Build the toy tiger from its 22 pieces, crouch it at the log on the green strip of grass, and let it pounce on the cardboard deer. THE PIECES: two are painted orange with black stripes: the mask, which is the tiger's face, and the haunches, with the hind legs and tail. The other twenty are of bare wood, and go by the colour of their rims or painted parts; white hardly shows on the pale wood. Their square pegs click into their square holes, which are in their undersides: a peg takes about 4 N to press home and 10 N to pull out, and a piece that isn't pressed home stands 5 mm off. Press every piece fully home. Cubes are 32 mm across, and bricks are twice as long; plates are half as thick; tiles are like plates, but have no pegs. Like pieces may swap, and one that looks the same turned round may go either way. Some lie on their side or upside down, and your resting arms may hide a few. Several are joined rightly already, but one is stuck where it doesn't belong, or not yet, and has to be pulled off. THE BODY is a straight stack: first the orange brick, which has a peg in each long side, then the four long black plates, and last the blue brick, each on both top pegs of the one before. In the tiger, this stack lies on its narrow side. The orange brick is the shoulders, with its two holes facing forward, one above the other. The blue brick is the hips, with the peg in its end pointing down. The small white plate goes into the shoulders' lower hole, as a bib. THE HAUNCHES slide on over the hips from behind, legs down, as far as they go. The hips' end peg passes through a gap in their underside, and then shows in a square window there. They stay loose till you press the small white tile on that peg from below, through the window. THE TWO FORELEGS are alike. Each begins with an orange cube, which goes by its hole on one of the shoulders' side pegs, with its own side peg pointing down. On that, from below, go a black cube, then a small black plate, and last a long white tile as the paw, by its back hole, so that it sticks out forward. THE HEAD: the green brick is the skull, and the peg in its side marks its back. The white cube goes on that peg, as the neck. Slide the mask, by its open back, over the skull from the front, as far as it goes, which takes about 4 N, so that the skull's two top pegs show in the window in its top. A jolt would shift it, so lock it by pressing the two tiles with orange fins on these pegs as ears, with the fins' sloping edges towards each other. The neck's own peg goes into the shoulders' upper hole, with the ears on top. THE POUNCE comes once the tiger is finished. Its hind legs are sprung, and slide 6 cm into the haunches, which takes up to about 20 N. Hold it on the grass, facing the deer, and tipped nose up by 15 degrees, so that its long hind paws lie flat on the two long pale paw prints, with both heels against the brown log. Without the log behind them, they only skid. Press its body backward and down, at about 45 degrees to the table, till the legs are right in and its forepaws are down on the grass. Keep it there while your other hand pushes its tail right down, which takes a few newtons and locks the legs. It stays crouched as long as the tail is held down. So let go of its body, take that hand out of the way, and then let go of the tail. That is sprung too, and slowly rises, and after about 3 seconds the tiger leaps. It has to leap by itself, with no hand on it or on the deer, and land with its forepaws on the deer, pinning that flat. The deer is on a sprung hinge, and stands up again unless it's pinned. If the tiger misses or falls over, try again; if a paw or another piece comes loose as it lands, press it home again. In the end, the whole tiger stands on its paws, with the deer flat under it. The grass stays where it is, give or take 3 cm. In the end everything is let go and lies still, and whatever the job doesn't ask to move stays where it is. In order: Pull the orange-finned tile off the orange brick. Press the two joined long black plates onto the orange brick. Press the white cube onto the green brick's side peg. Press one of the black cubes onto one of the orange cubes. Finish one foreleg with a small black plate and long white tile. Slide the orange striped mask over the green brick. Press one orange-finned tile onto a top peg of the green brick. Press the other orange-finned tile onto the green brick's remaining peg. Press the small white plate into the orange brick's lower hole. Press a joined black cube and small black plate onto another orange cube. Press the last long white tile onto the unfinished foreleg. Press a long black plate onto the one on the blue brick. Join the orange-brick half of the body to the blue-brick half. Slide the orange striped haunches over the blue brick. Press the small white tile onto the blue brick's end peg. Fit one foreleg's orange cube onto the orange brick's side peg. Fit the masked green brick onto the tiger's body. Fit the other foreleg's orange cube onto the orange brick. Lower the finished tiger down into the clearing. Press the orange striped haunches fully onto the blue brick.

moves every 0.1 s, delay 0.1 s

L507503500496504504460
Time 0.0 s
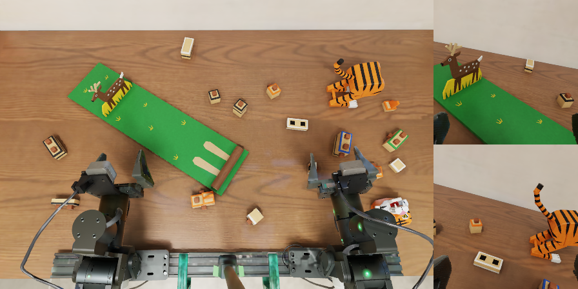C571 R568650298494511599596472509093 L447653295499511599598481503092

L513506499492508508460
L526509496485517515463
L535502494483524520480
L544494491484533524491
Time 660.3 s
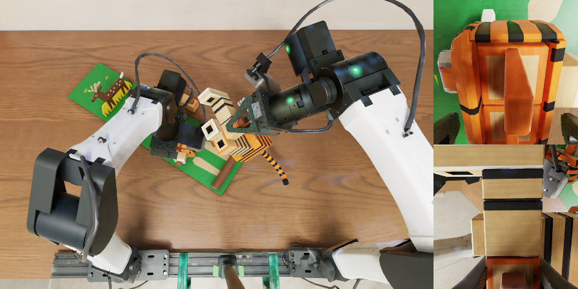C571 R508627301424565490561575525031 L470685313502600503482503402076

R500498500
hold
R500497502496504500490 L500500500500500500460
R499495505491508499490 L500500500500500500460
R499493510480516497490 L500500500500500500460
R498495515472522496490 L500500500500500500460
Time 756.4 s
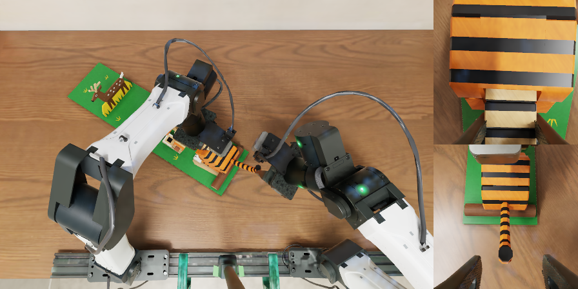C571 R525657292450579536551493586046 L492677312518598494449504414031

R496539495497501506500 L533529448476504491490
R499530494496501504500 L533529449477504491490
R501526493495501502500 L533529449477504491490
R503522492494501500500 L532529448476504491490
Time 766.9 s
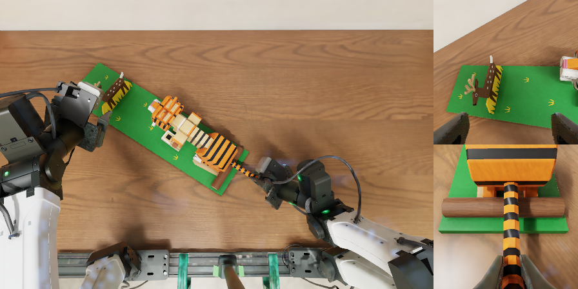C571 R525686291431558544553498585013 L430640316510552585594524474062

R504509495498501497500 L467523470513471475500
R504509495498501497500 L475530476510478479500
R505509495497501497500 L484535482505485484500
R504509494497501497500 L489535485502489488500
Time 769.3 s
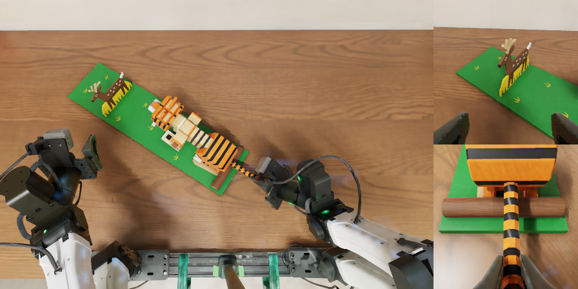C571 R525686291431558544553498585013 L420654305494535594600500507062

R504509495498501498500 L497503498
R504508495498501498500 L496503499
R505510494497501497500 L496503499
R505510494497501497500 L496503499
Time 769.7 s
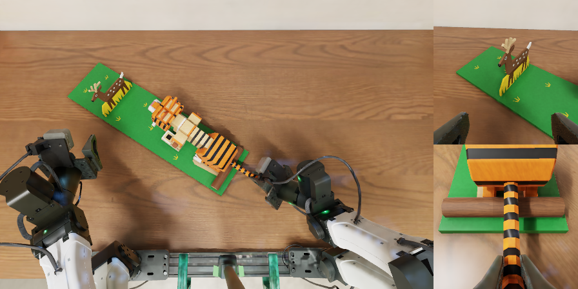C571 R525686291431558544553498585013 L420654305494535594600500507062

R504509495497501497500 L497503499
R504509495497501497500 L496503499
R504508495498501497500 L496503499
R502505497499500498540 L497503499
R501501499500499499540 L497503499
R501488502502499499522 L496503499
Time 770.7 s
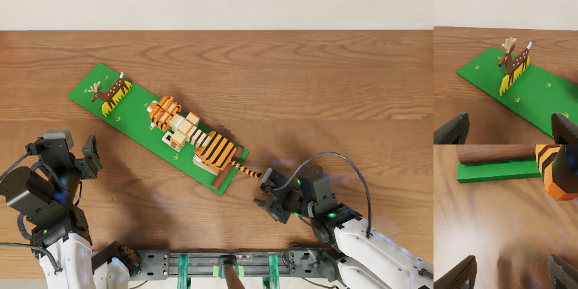C571 R531692280441575528553510584054 L420654305494535594600500507062

R516428518510498489500 L497503499
R516435516509497489500 L497502499
R514441516509497489500 L498501499
R507456519511498494500
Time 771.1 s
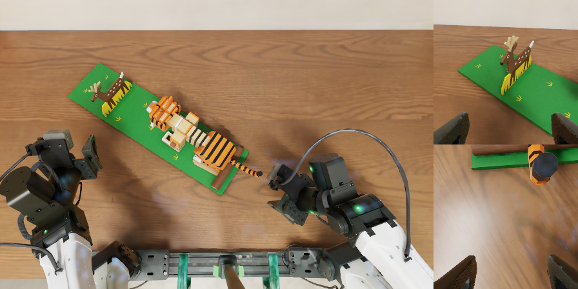C571 R538675276454587520552508585054 L419655305492535593600500508062

R502468521512499498500
R500478518510499501500
R498479517509500502500
R497478517510500502500
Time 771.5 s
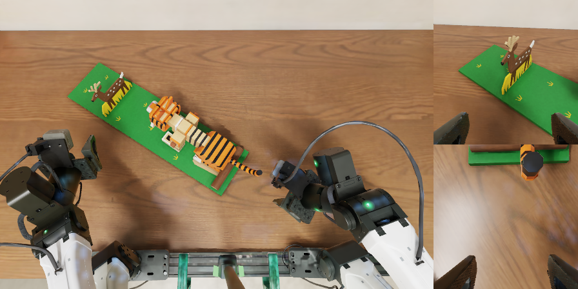C571 R540672278457588521551504586054 L419655305492535593600500509062

R496478516509500502500
R496478516509500503500
R496478516509499503500
R495478516509499503500
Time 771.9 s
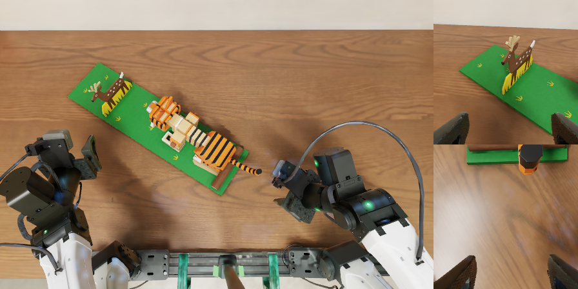C571 R540673278458588522552503586054 L419655305492535593600500509062

R495478516509499503500
R495478516509500503500
R495478516509500503500
R495478516509500503500
R495478516509500503500
R495478516509500503500
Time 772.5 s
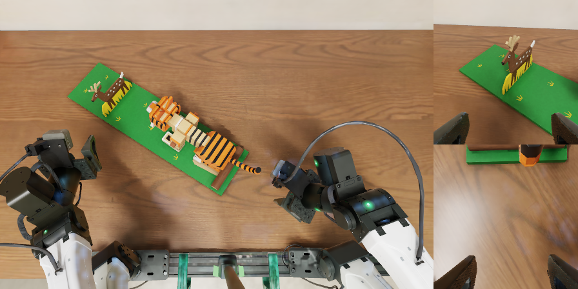C571 R540672278458588522551503586054 L419655305492536593600500509062

R496482512507500503500
R498489508505500502500
R499494504503500501500
R499495503
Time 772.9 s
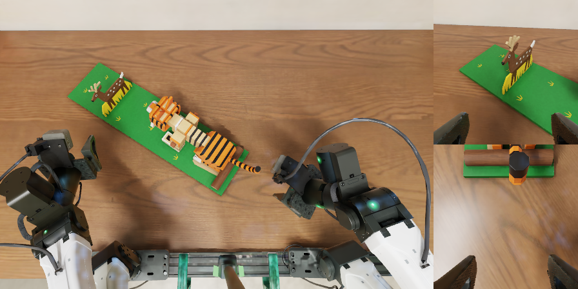C571 R539668281456586527551499586054 L419655305492536593600500509062

R499495503
R499496503
R499496503
R500496503
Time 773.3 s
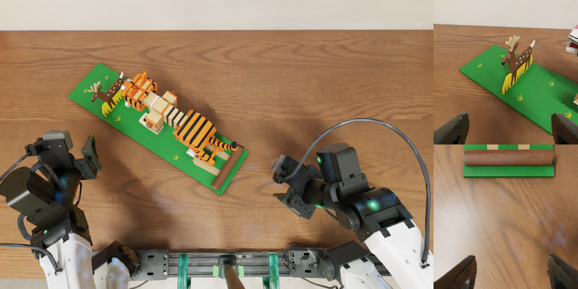C571 R539668281456586527551499586054 L419655305492536593600500509062

R500496503
R499496503
R499496503
R500496503
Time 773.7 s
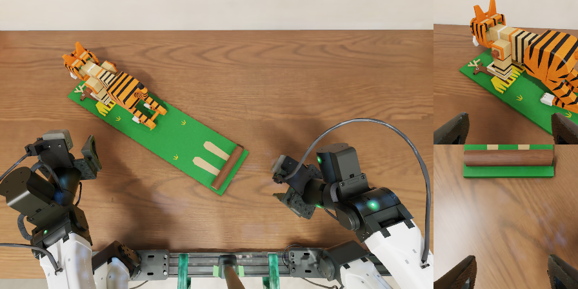C571 R539668281456586527551499586054 L419655305492536593600500509062

R500496503
R499496503
R499496503
R500496503
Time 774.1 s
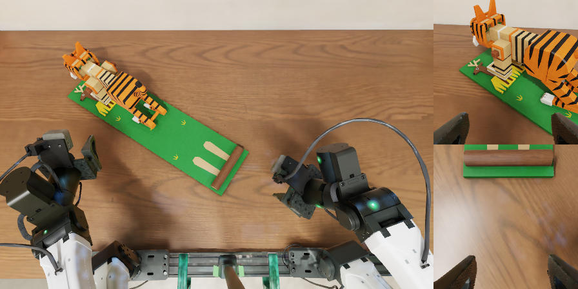C571 R539668281456586527551499586054 L419655305492536593600500509062

R500496503
R499496503
R499496503
R500496503
R500496503
R499496503
R499496503
R500496503
R499496503
R499496503
R500496503
R500496503
R499496503
R499496503
R500496503
R500496503
R499496503
R499496503
R500496503
R500496503
R499496503
R499496503
done
